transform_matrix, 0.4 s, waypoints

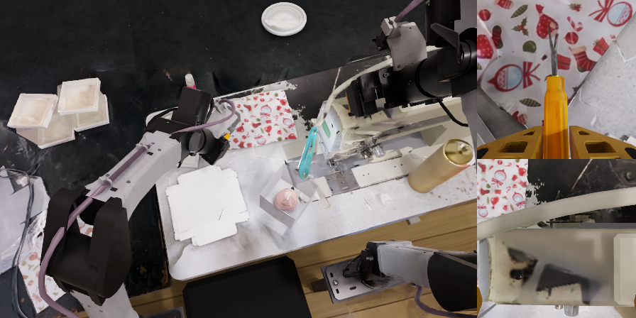R 278 -315 301, 47 0 -88, 1 -100 0, 94. L 384 -7 65, 28 -37 -88, -83 -56 -3, 14. Camera 5 -2 780, 41 -5 -91, -25 -97 -5
right matrix: 0.881 0.007 0.473 0.278 0.008 -1.000 0.000 -0.315 0.473 0.004 -0.881 0.301; gripper: 0.094
left matrix: 0.485 -0.828 0.281 0.384 -0.740 -0.560 -0.373 -0.007 0.466 -0.028 -0.884 0.065; gripper: 0.014

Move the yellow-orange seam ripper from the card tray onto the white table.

right matrix: 0.881 0.006 0.473 0.278 0.007 -1.000 0.000 -0.315 0.473 0.004 -0.881 0.301
left matrix: -0.008 -1.000 -0.003 0.342 -0.892 0.008 -0.452 -0.087 0.452 -0.001 -0.892 0.060; gripper: 0.010
